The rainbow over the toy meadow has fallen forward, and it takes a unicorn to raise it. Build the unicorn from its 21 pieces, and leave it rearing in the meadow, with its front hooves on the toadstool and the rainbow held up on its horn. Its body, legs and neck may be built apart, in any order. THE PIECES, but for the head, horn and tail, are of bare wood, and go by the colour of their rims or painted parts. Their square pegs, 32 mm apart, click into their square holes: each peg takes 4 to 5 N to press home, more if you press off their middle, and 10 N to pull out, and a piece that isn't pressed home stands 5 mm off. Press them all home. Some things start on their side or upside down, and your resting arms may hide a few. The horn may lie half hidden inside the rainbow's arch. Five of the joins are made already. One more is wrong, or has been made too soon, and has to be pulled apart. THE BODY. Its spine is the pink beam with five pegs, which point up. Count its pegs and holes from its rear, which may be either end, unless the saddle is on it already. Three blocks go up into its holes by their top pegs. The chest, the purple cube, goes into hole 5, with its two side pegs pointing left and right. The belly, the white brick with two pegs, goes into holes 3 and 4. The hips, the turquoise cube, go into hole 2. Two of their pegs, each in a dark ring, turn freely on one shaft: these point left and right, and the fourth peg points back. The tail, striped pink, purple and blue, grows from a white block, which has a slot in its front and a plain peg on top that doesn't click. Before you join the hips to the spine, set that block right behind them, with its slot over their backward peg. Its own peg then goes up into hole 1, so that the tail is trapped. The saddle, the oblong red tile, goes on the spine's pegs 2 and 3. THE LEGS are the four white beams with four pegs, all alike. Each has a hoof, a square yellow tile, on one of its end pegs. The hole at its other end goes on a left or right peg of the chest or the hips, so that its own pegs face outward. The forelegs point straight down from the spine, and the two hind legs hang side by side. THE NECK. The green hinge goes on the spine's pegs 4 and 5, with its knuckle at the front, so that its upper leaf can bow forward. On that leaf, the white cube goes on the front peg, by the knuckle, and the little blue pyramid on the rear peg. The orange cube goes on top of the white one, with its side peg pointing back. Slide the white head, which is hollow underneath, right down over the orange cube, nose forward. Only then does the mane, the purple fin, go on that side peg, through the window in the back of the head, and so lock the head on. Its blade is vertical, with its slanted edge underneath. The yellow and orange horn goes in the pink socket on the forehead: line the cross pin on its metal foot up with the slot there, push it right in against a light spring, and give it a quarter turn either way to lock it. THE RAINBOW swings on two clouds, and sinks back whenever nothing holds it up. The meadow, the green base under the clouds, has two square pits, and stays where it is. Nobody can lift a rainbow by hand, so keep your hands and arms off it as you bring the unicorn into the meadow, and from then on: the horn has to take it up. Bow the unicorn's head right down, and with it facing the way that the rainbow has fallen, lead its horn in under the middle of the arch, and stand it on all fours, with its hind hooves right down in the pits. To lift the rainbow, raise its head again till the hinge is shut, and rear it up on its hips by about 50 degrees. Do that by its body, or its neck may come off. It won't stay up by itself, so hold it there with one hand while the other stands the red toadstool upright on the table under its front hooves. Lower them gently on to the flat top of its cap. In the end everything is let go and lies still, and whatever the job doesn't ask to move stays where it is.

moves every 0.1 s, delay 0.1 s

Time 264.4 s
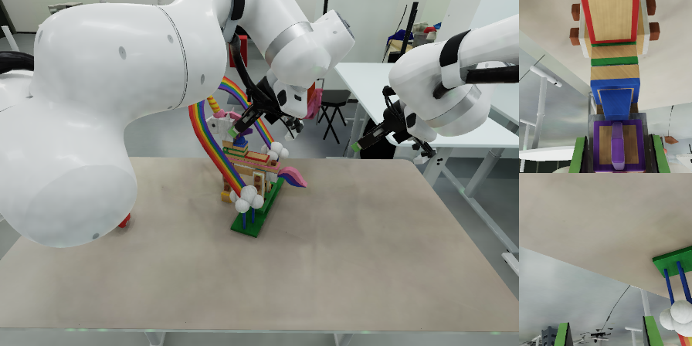C538 R574606416460582541429500430054e605510280 L487592410439576523465500406042e449543308

hold
L500500501500499500522
L500500500500499500522
L500500500500500500522
L501500500500500500516
L504495499500500500508
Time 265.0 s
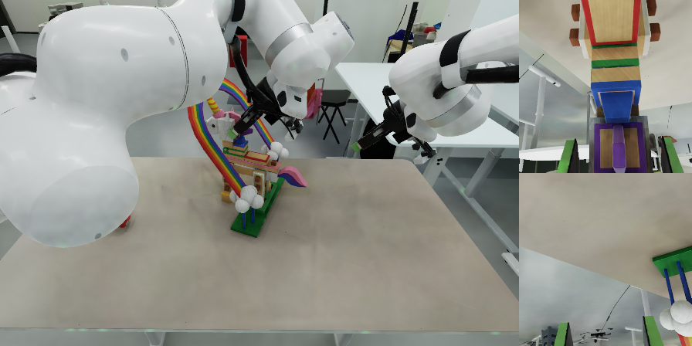C538 R574606416460582541429500430054e605510280 L487593410439576523466500406059e449543308

L506491497
L513484495
L517479493
L512486496
L504496499
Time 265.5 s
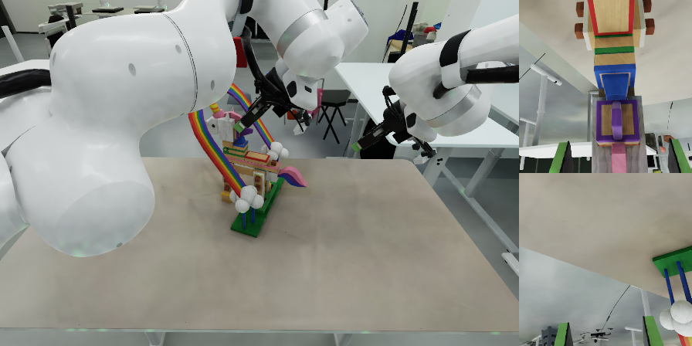C538 R574606416460582541429500430054e605510280 L492586408439576523466500406064e452548309

L499502502
hold
hold
hold
hold
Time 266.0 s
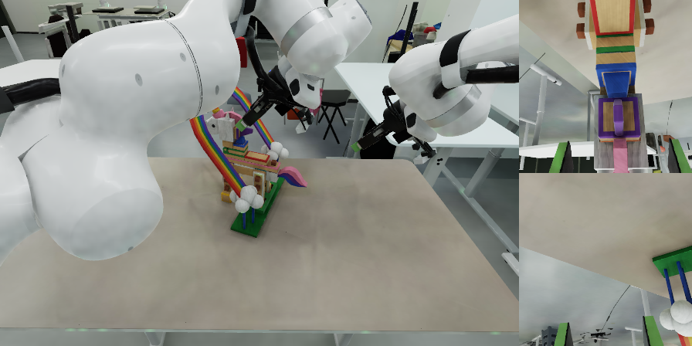C538 R574606416460582541429500430054e605510280 L493586408438576523466500406064e453549310

hold
L500490496499499494500
L500479493499499489500
L498461488498498479500
L498455484497497475500
L492452485497495472500
L488454489498494473500
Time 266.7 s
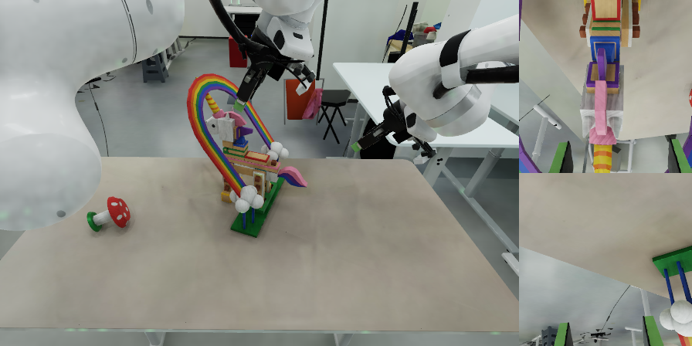C538 R574606416460582541429500430054e605510280 L492568403464592518471507405064e441534305

L477457498499493474500
L466457504500491476500
L454466509500490481500
L449476509499490486500
L445496505498491495500
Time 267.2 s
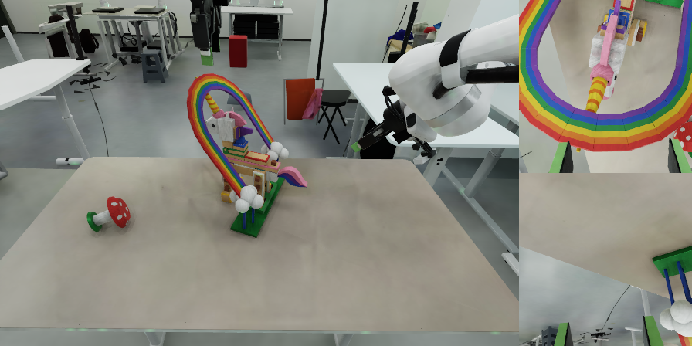C538 R574606416460582541429500430054e605510280 L477547403500599515489515402064e420519297

L442509503497491501500
L442519499496492506495
L442519500496492507495
L441520499496492508493
L440520499496492508500
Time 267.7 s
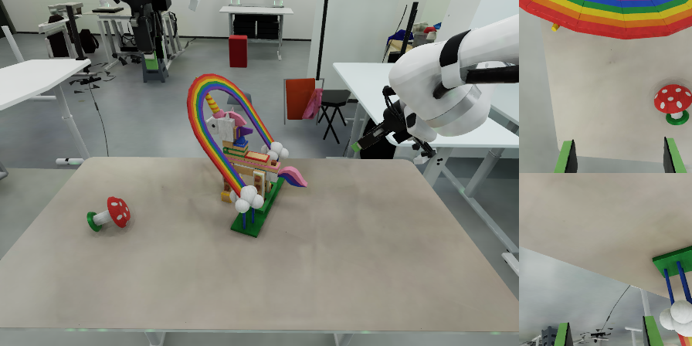C538 R574606416460582541429500430054e605510280 L446550404497600509506509401058e410515292

L440520499496493508494
L440520499496493508500
L443524497496493507500
L446528494497494507500
L461541488498496505500
